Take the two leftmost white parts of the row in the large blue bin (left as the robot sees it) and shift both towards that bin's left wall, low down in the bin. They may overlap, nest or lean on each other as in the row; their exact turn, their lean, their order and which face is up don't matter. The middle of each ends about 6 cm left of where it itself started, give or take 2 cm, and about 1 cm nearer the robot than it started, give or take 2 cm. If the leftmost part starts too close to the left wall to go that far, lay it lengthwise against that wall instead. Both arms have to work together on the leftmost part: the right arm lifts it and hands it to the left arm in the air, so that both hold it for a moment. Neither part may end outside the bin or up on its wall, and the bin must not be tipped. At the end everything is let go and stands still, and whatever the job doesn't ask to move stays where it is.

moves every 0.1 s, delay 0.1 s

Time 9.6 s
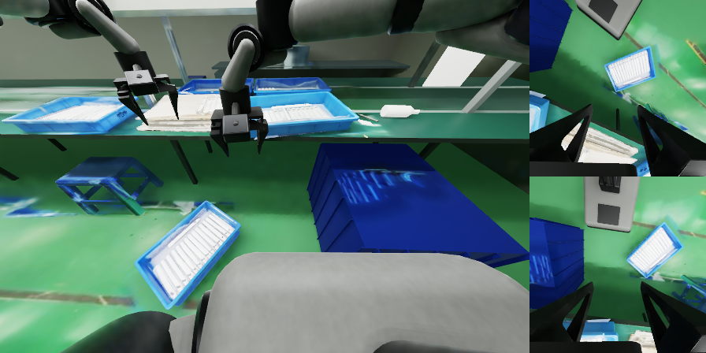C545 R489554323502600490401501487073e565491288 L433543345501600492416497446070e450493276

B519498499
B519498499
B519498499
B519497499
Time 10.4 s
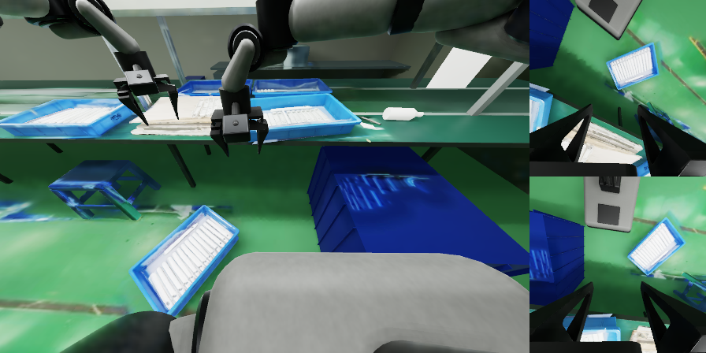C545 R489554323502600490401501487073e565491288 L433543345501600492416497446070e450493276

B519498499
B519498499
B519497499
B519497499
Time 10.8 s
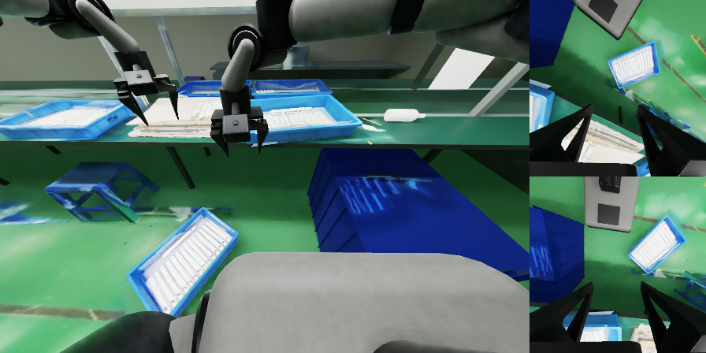C545 R489554323502600490401501487073e565491288 L433543345501600492416497446070e450493276

B519497499
B519498499
B519498500
B519498500
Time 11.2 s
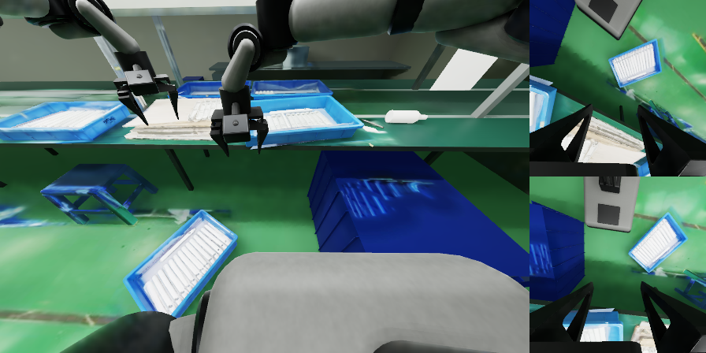C545 R489554323502600490401501487073e565491288 L433543345501600492416497446070e450493276

B519498499
B520497499
B520497499
B520497499
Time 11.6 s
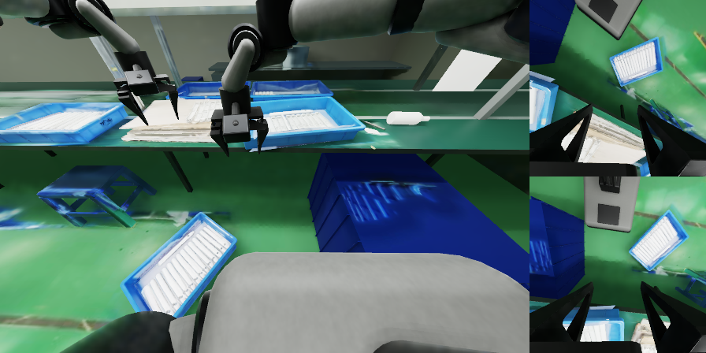C545 R489554323502600490401501487073e565491288 L433543345501600492416497446070e450493276

B519497499
B519498499
B519498499
B519498499
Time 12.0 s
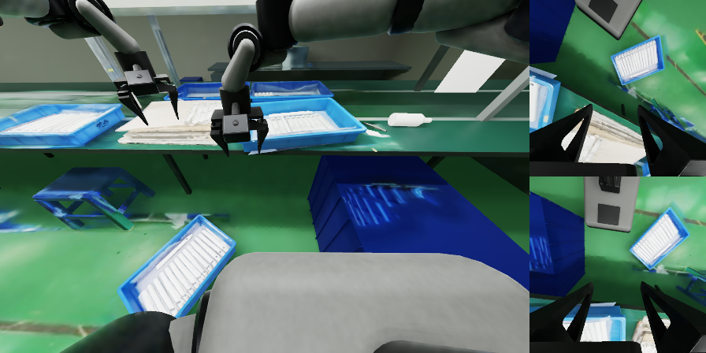C545 R489554323502600490401501487073e565491288 L433543345501600492416497446070e450493276

B519498499
B519497499
B519497499
B519497499
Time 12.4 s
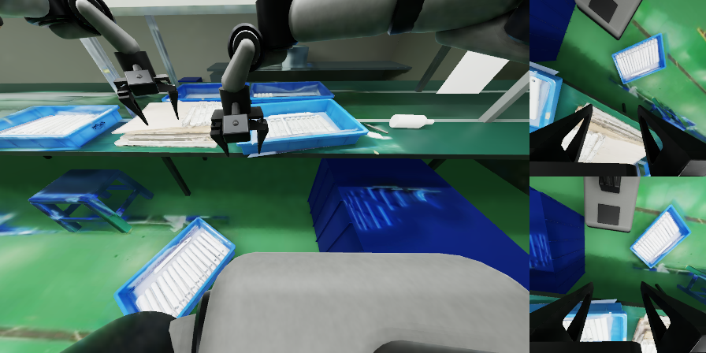C545 R489554323502600490401501487073e565491288 L433543345501600492416497446070e450493276

B519498499
B519498499
B519498499
B519498499
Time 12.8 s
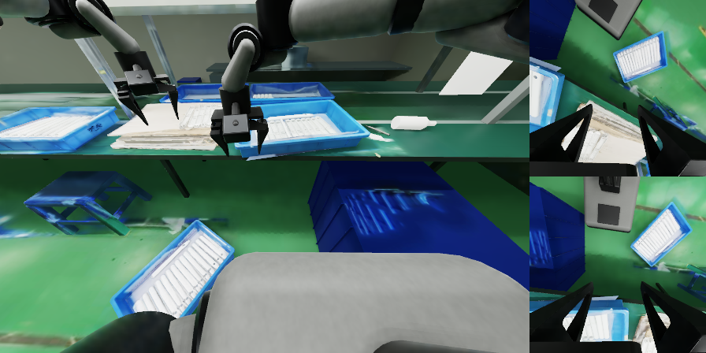C545 R489554323502600490401501487073e565491288 L433543345501600492416497446070e450493276

B519497500
B519497499
B519497499
B519498499
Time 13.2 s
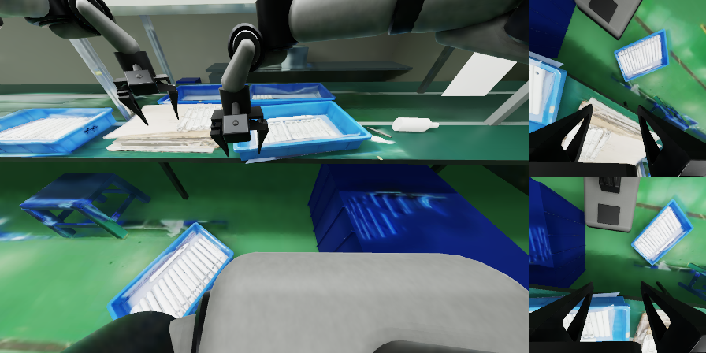C545 R489554323502600490401501487073e565491288 L433543345501600492416497446070e450493276

B519498499
B519498499
B519497499
B520497499
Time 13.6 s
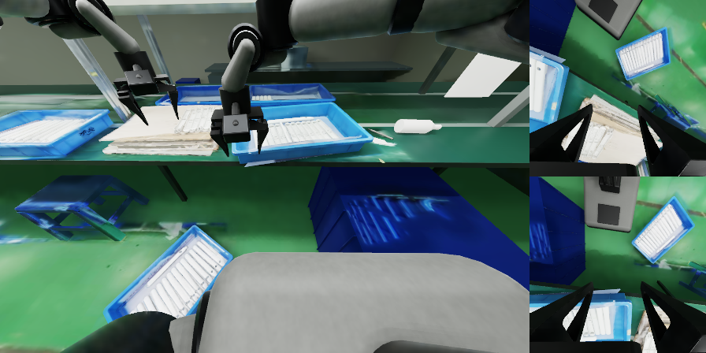C545 R489554323502600491401501487073e565491288 L433543345501600492416497446070e450493276

B520497499
B520498499
B519498499
B519498499
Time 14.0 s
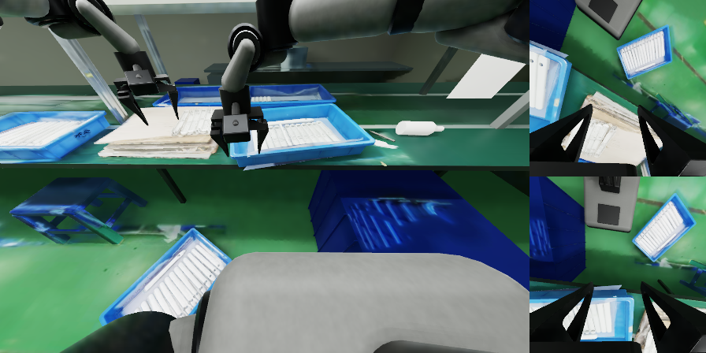C545 R489554323502600490401501487073e565491288 L433543345501600492416497446070e450493276

B519498499
B519497499
B519497499
B519497499
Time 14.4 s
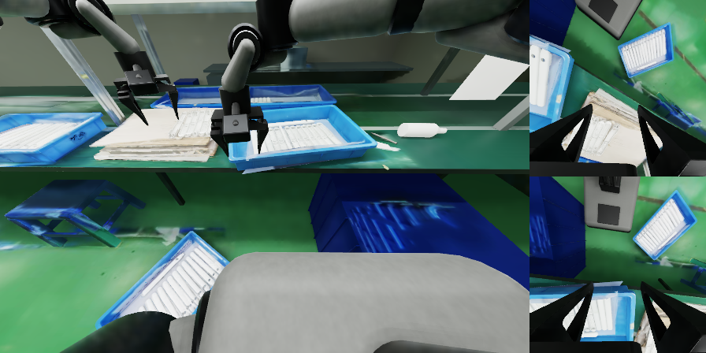C545 R489554323502600491401501487073e565491288 L433543345501600492416497446070e450493276

B519498499
B519498499
B519498500
B519498500
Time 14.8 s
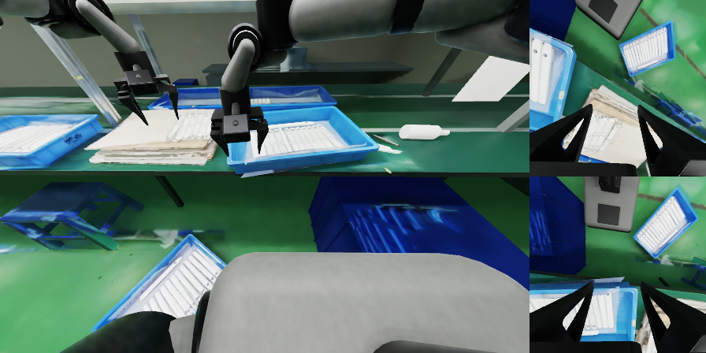C545 R489554323502600491401501487073e565491288 L433543345501600492416497446070e450493276

B519497499
B519497499
B519497499
B519498499
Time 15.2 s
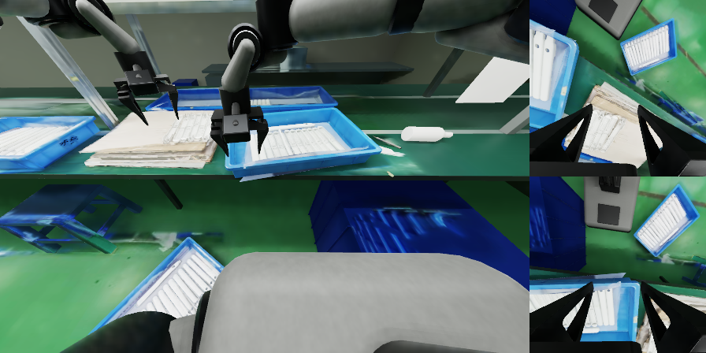C545 R489554323502600491401501487073e565491288 L433543345501600492416497446070e450493276

B519498499
B519498499
B519497499
B519497499
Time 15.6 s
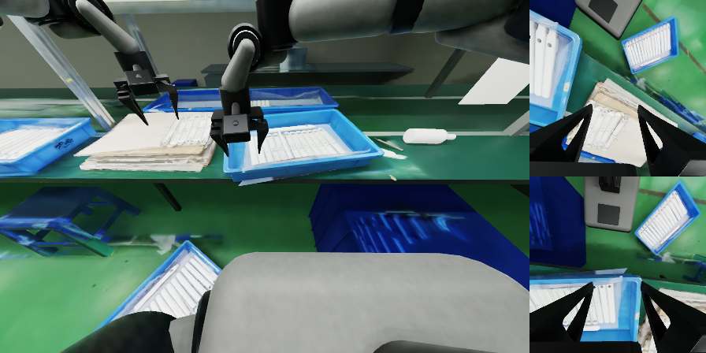C545 R489554323502600491401501487073e565491288 L433543345501600492416497446070e450493276

B520497499
B520498499
B520498499
B519498499
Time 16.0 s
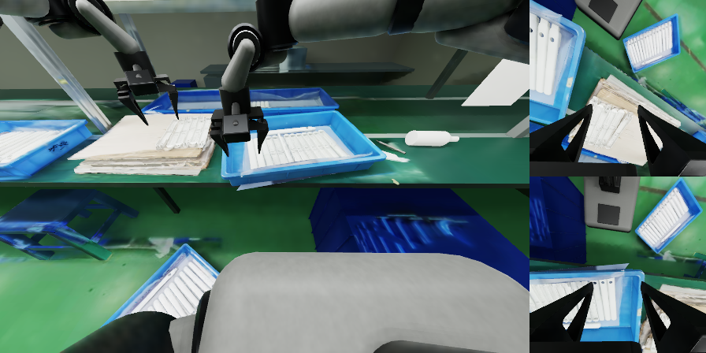C545 R489554323502600491401501487073e565491288 L433543345501600492416497446070e450493276

B519498499
B519497499
B519497499
B519497499
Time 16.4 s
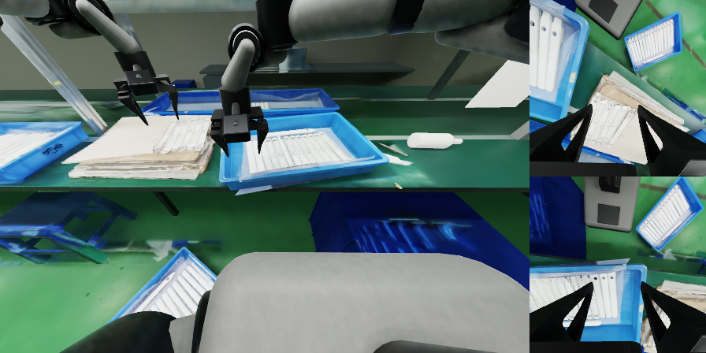C545 R489554323502600491401501487073e565491288 L433543345501600492416497446070e450493276

B519498499
B519498499
B519498499
B519498499
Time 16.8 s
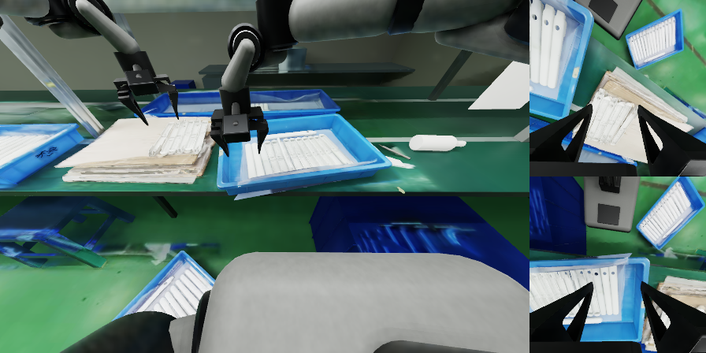C545 R489554323502600491401501487073e565491288 L433543345501600492416497446070e450493276

B519497499
B519497499
B519497499
B519498500
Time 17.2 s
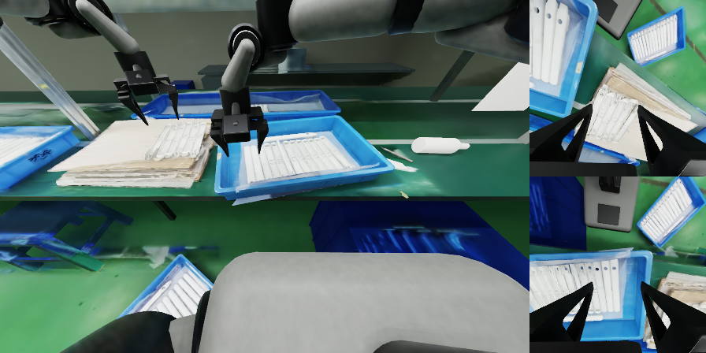C545 R489554323502600491401501487073e565491288 L433543345501600492416497446070e450493276

B519498499
B519498499
B519498499
B519497499
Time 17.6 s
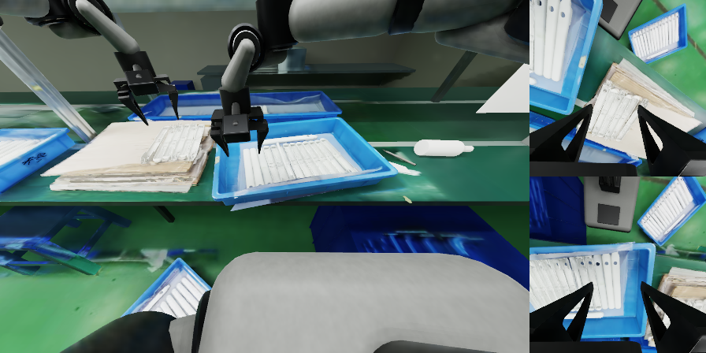C545 R489554323502600491401501487073e565491288 L433543345501600492416497446070e450493276

B520497499
B520497499
B520498499
B519498499
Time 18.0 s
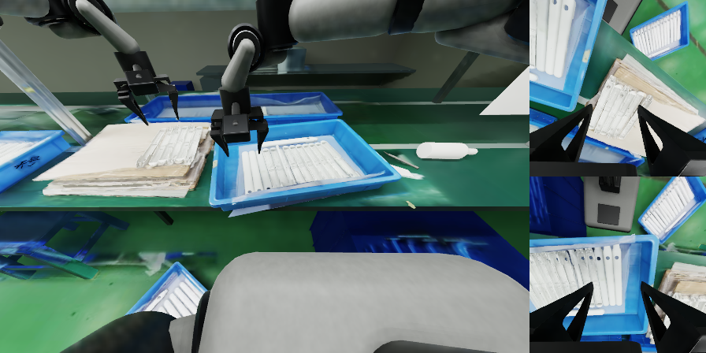C545 R489554323502600491401501487073e565491288 L433543345501600492416497446070e450493275

B514498500
B509498500
hold
hold
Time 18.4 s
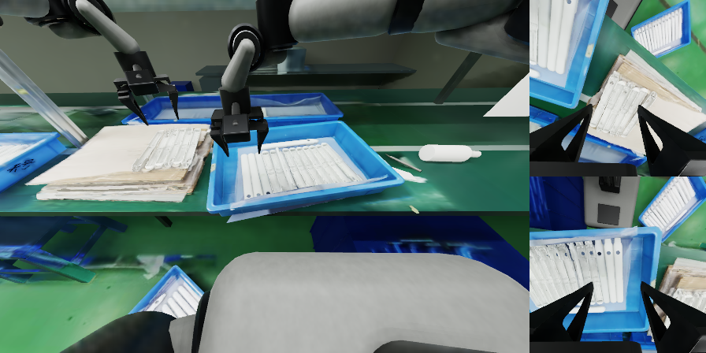C545 R489554323502600491401501487073e565491288 L433543345501600492416497446070e450493275

hold
hold
R498514501499499499481 L510507504502504500494
R495528501499498498481 L520515508503508500495
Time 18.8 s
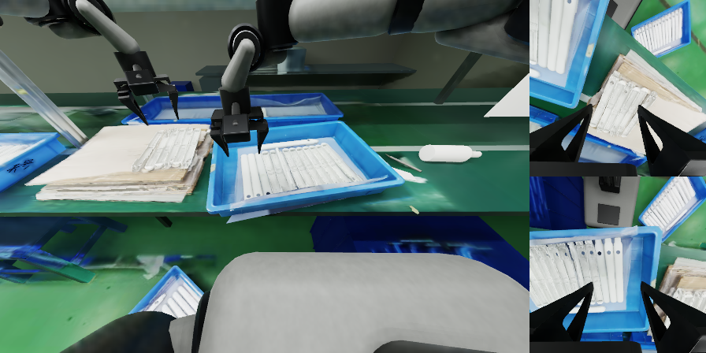C545 R489555323503600491401501486065e564493290 L434544345502600494415498447068e451492276

R493539499497497497490 L526518510503511501500
R495525500498498498500 L522508509502508500500
R495524501499499499489e489506505 L521508508502508500495e503495500
R496529501499499499489e488508506 L523514508503510501495e498495498
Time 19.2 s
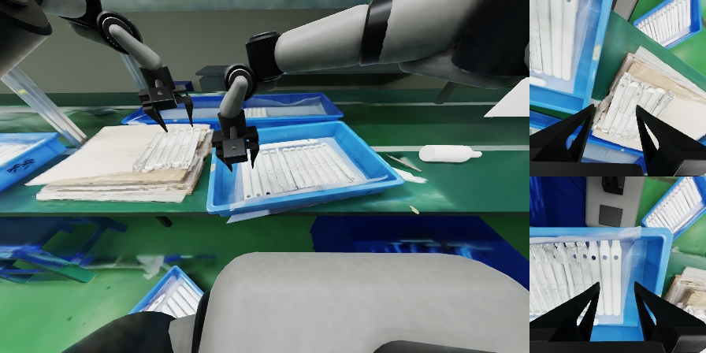C545 R487567322506599488402503483051e561497293 L441550348500600495410498457064e455492278

R496532500499498498493 L523518509503509500500
R495520499 L512513504501506500500
R499517501 L513509505502505499495
R500515502 L514510505502505499494e493500498
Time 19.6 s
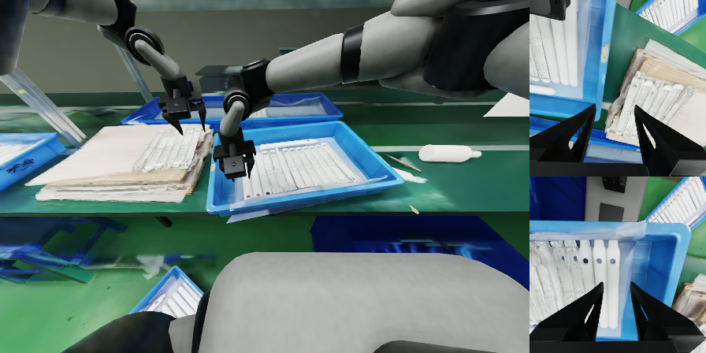C545 R485577322508599488402505480041e557500295 L449556351499600500405499468058e455491278

R501516501 L514510504501505500500e492500499
R500513501499501499500 L508508503501503500500
R500510501 L503508501500502501500
R500508502 L504507501500502500500
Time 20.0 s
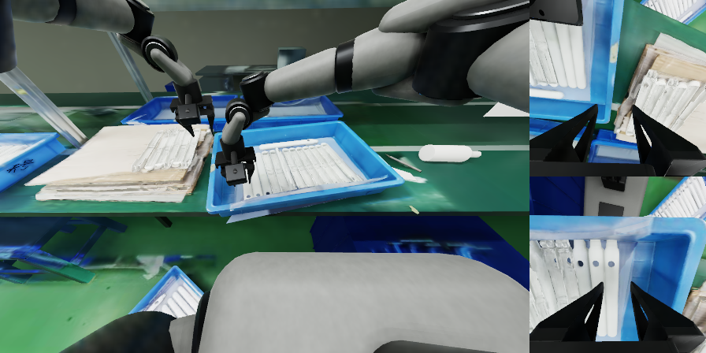C545 R485582322508599487402505481041e556503297 L453559353498600501404499473054e453491278

R501507501 L507504502
R500506501 L507504502501502499500
R501506501 L505504502
R500505501 L506504501500502499500
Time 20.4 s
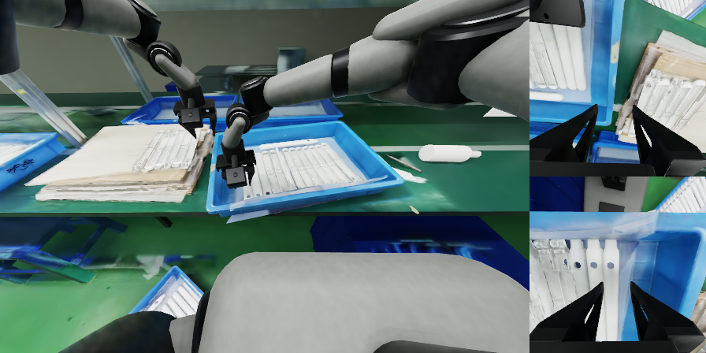C545 R485585322508599487402506481041e556504297 L455560354499600502403499475054e453491278

R500505501 L504503502
R501504502 L505503501501501500500
R501503502 L503502501
R501501502 L503500500
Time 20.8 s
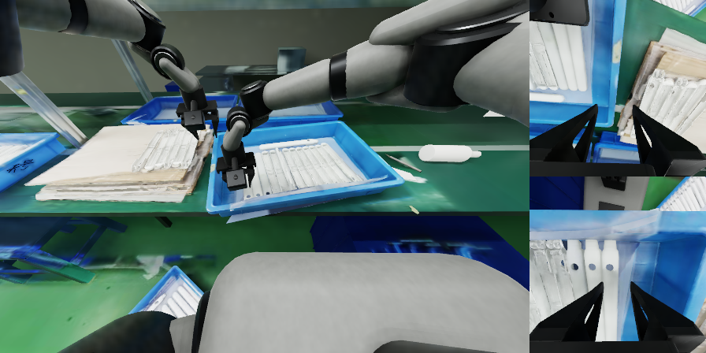C545 R485586322509599487402506481041e555504298 L456562354499600502403499476054e453491279

hold
R501500502
R501500502
hold
hold
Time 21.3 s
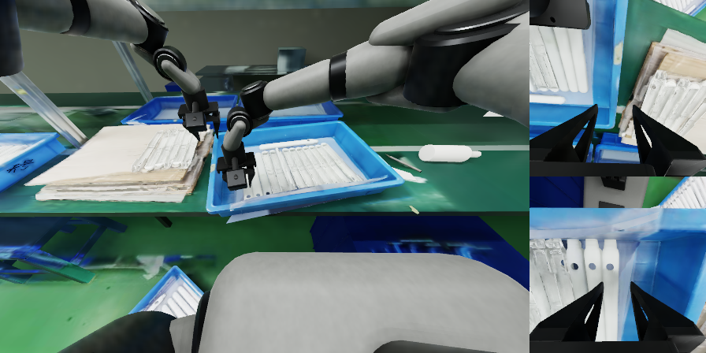C545 R485586323508599487402506481041e555505298 L457562354499600502403499477054e453491279

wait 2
R500506502
R500512503500502499500
R500514501
R498510498
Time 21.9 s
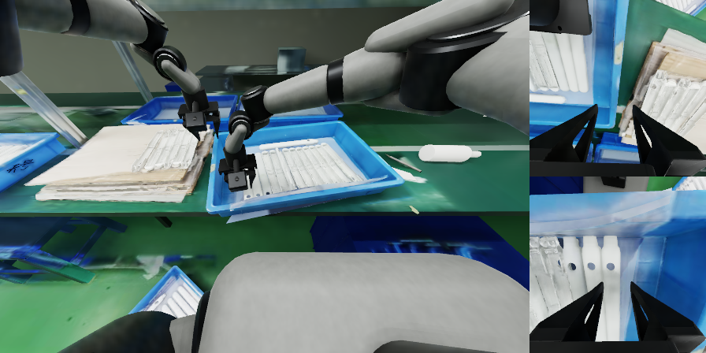C545 R486590324509599487402507483041e555506298 L457562354499600503403499477054e453491279

R494504498
R491502498
R489501496
R488502495
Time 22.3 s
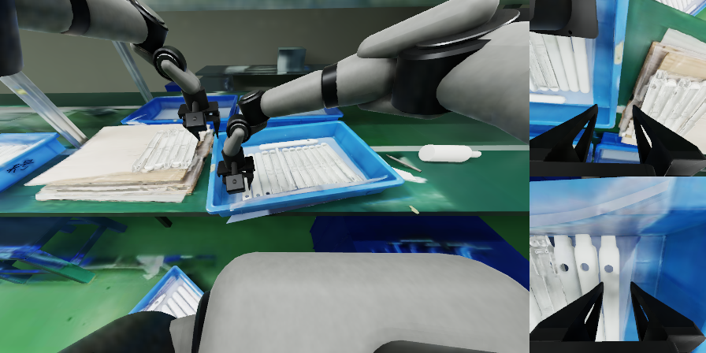C545 R483591324509599487402507484042e553507299 L457562354499600503403499477054e453491279

R488502494
R488502494
R500500500500500500500 B500500500
R500500500
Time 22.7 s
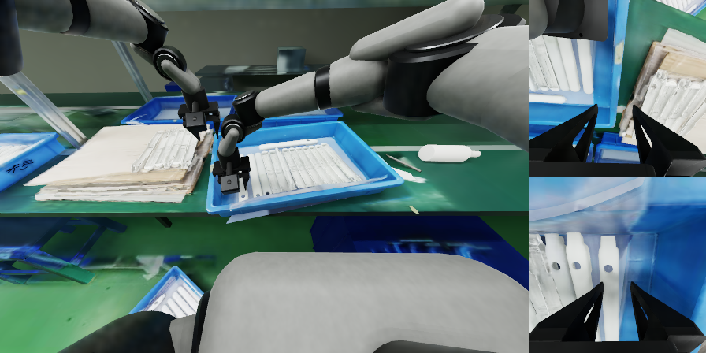C545 R480591324509599488402507484042e551508299 L457562354499600503403500477054e453491278

R503500501
hold
R502494498
R503488497
R505489493499500501500
R506491490499501502500
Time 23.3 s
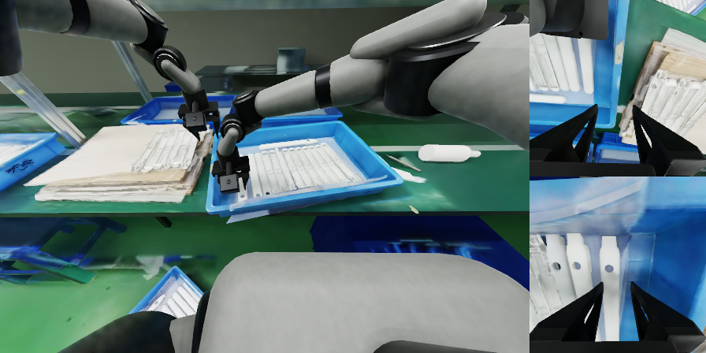C545 R481590323509599488402506483042e552507299 L457562354499600503403500477054e453491279

R506493490499501502500
R504495494
R504497495499501501500
R503497494
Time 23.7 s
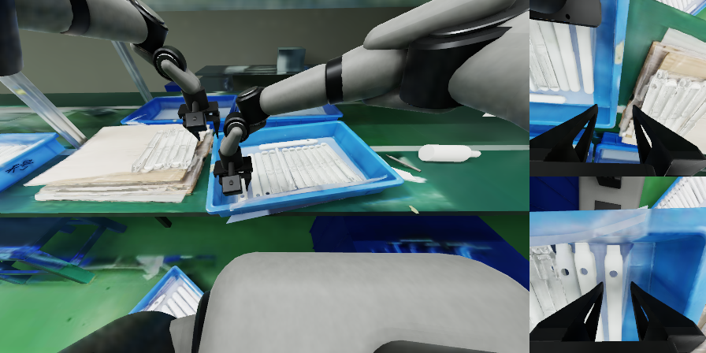C545 R483589321507599487401505484042e555505298 L457562354499600503403500477054e453491279

R504496493498500502500
R503496494
R504497494
R503497493499501501500
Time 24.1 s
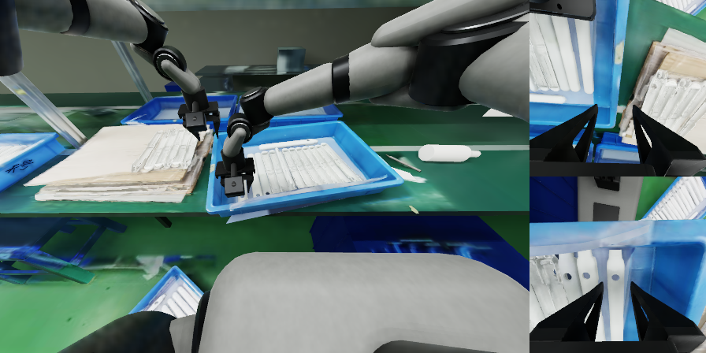C545 R484588319505599486401503484042e557504297 L457562354499600503403500477054e453491279

R502496494
R502496497
R501497499
R500497498
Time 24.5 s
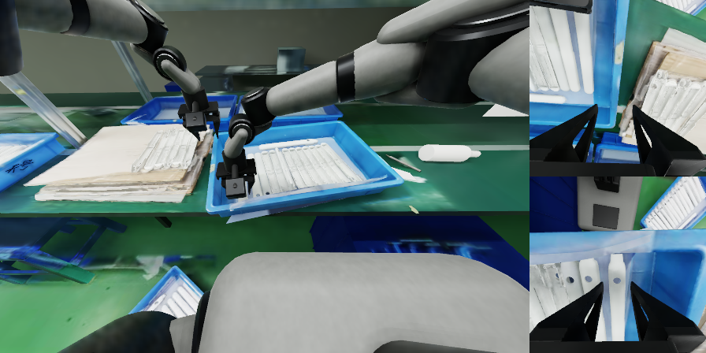C545 R484588318504599486401502485042e558503297 L457562354499600503403500477054e453491279

R500498498
R500498498
R500498499
R500498499
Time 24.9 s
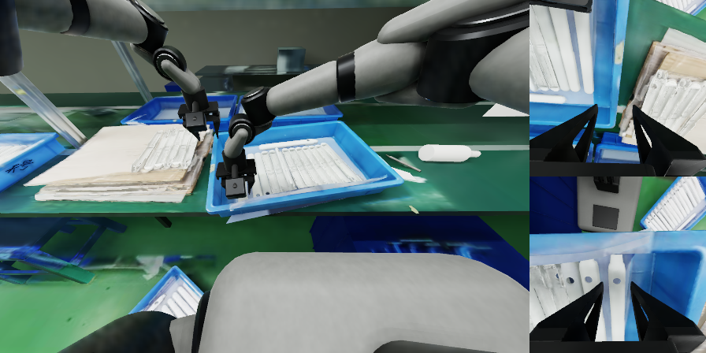C545 R484588318504599486401502485042e558503297 L457562354499600503403500477054e453491279

hold
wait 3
R500508500500499501500
R500517499500498502500
R501519499
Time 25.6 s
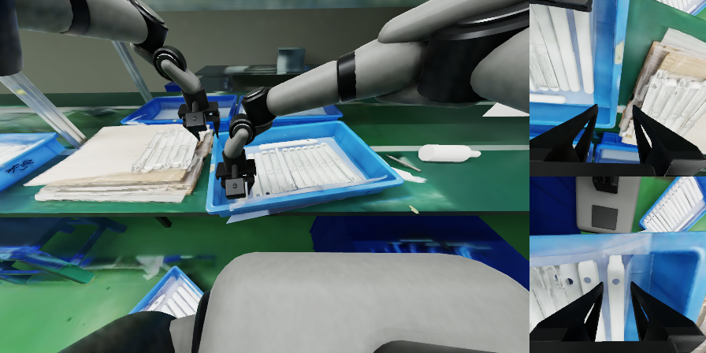C545 R484589318503599486401500485042e558503297 L457562354499600503403500477054e453491279

R500516499
R498507500500499500470
R498503499500499500470
R499501501501499500482
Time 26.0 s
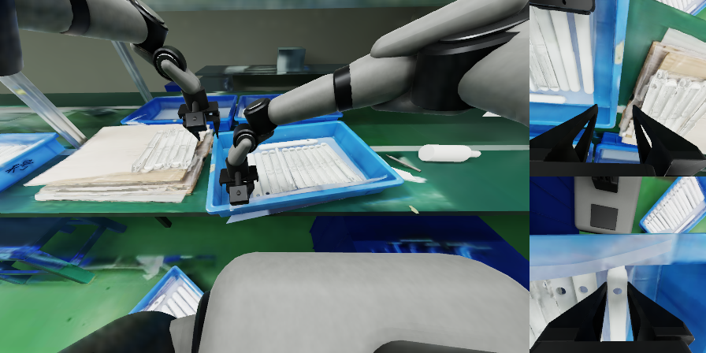C545 R485594317502599485401500484025e558506298 L457562354499600503403500477054e453491279

R499501501501499500488
R499501501501499499488
R500501501501499499488
R499493503 L512504504498502499500
R499486506 L526509507497503499500
R500488505 L524507506498503499500
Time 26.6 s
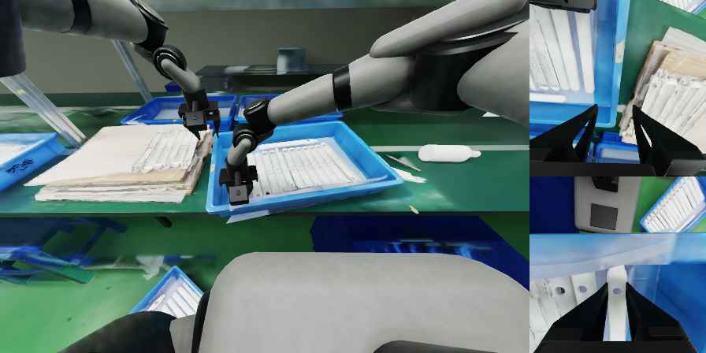C545 R485593317502599485401500483025e558505298 L458562355499600503403500477054e454492279

R499483503 L522509504497503500500
R500479501 L519507505497502500500
R498476502 L519508506497502500500
R501485502 L515506503498502499500e501505507
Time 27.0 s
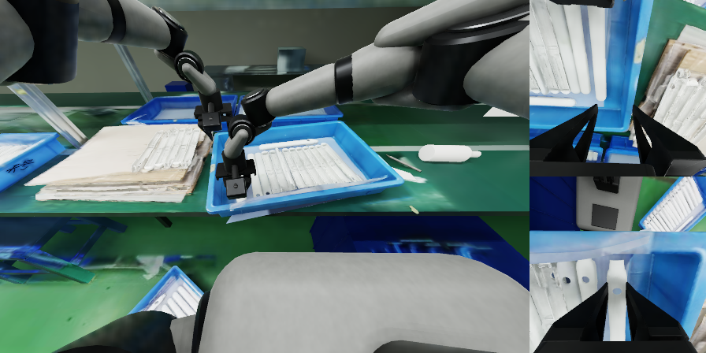C545 R483586318503599485402500482025e558503297 L468565358500600499402500480054e458494284

R502488502 L511505502499502500500e499504505
R502487501 L507505501
R500485501 L507506501498501500500
R501487501 L508506500
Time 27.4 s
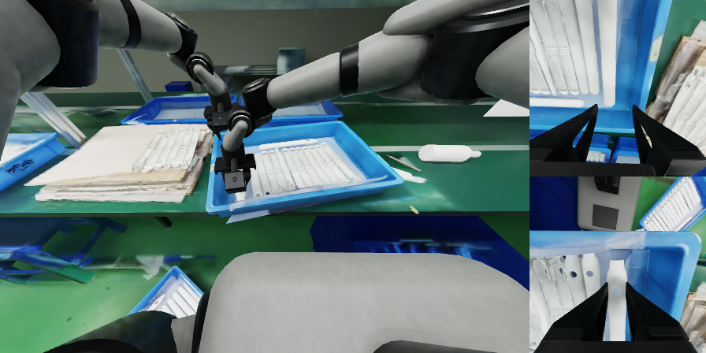C545 R484584318503599485402500483025e558502296 L472566359501600500402501482054e459495286

R501490501e505499500 L508506500
R501491501e505500501 L506502501499501500500
R501492502 L505502502
R501494500 L505502502
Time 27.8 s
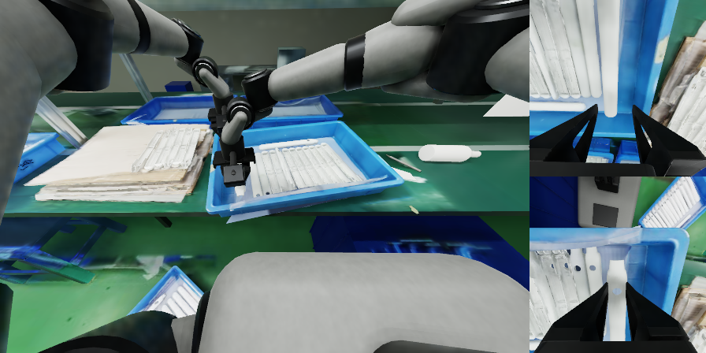C545 R484580320503599487401500483025e559501296 L474567359501600498401500483054e460496287

R500492500 L505502501498501500500
R500492500 L504502501
R501495500 L504502500e497502502
R501496500 L502501499e495501500
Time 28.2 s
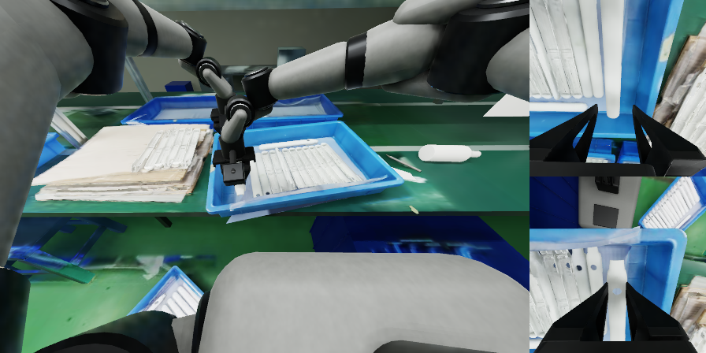C545 R484579320503599486401501483025e559501296 L476568360501600497401500484054e461497289

R501497500 L501501498
R501497500 L497502499
R500497499 L498502499
R500497499 L499501499
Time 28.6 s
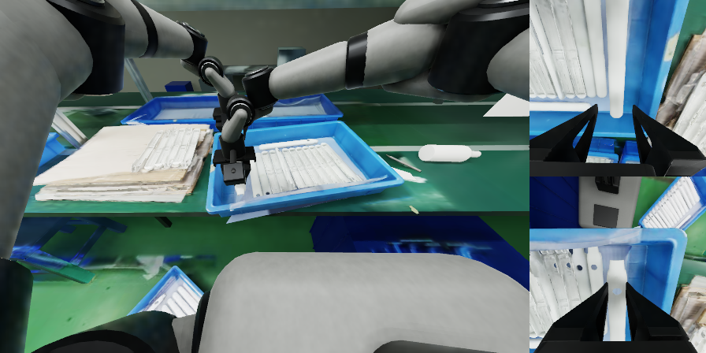C545 R484579320503599486401501483025e559501295 L477568360502600497401501485054e461497289

R500498499
hold
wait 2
L500508500
L501517500501499501500
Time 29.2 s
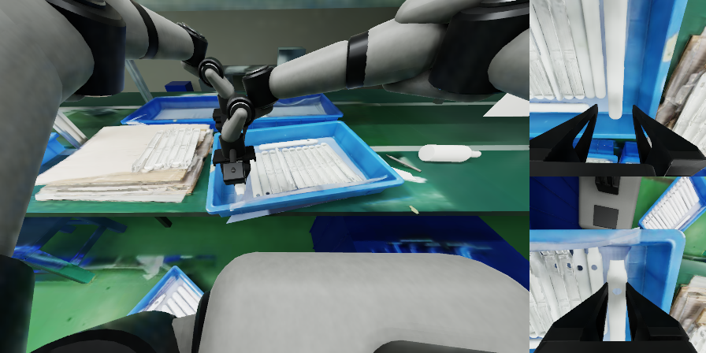C545 R484578319503599486401500483025e560501295 L476569360500600496401500484054e460498289

L502522500
L503520499
L500515500
L501511499
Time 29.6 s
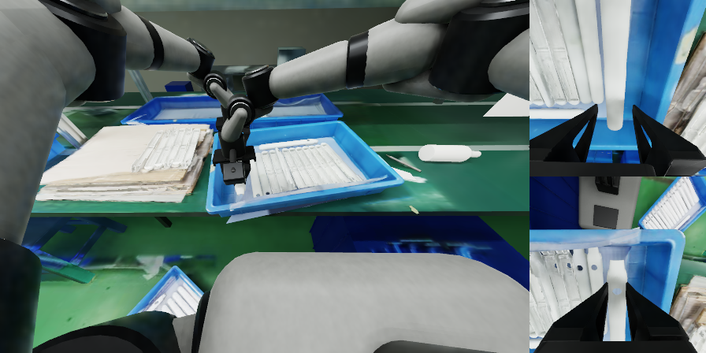C545 R484578319503599486401500483025e560501295 L477577360500600497401499484054e459499290

L501505500500500499460
L501502500500500499460
L501500500500500499472
L500499500500500500488
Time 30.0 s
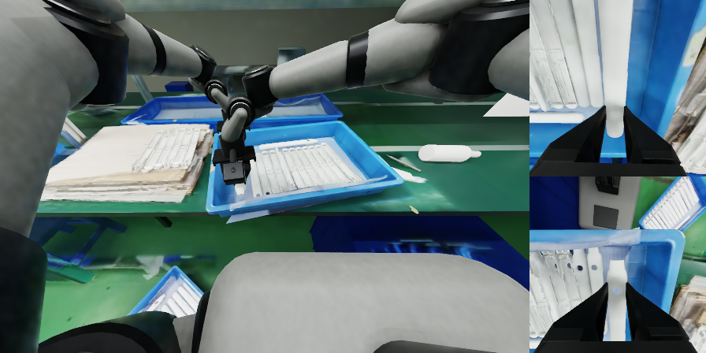C545 R484578319503599486401500483025e560501295 L477578360500600497401500484025e459500290

L500499500500500500488
L500499500500500500488
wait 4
R500499500500500500518
R500499500500500500518
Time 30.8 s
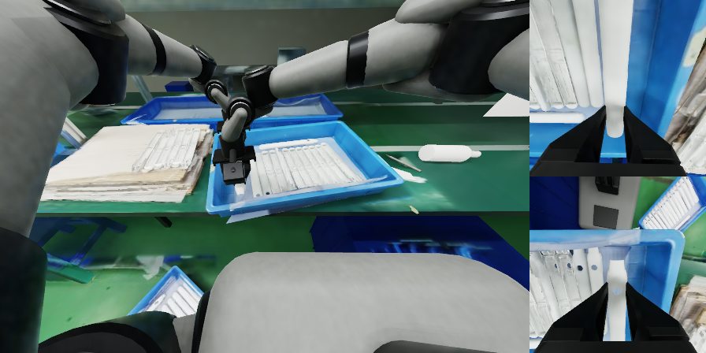C545 R484578319503599486401500483028e560501295 L477578360500600497401500484025e459500290

R500499500500500500514
L501498501
L501498501
hold
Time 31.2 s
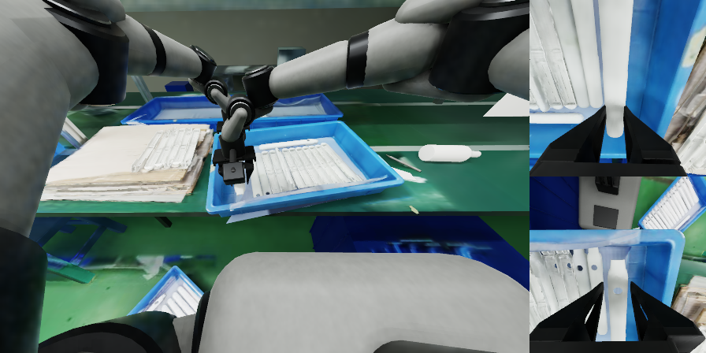C545 R484578319503599486401500483041e560500295 L477578360500600497401499484025e459500290

hold
R501492500 L499506500500500501490
R503484500 L497513499500500502490
R511487500501500496500 L489516495499500508490
R519495499501499493500 L483516489497500513490
R523502497501498492500 L478511490497499517490
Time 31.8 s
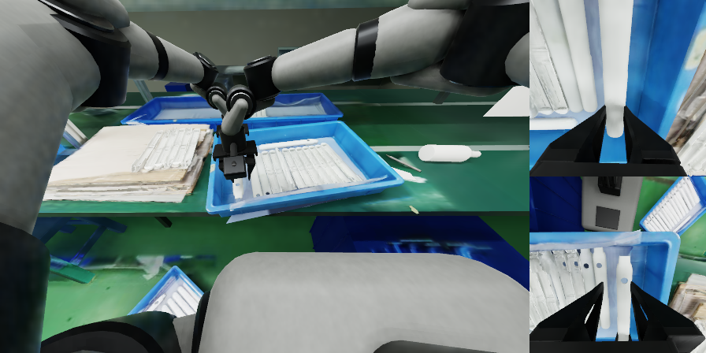C545 R487574319507599486402504483041e561498294 L472584358490599495402490482025e459501290

R525505498501498492500 L482507491497500517490
R516503499501499495500 L489510494498500512490
R506500501 L493516495498500508490
L496515497499500504490
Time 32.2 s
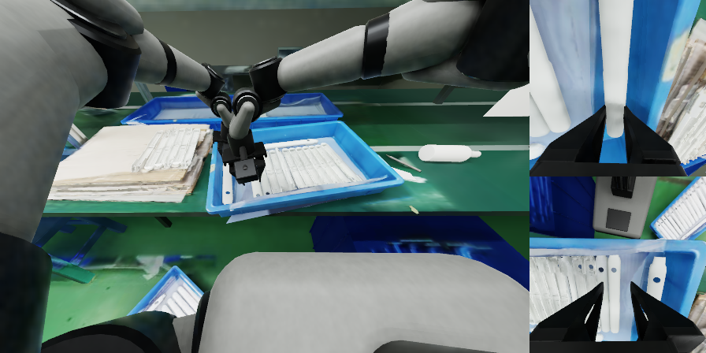C545 R493575318513598487402511481041e562497292 L466588356474596493406473481025e460501291

Re494493495 L499513497e495506503
Re494492495 L503507498499501501518
L505503499499501500518
R498500499 L501500500500500500515
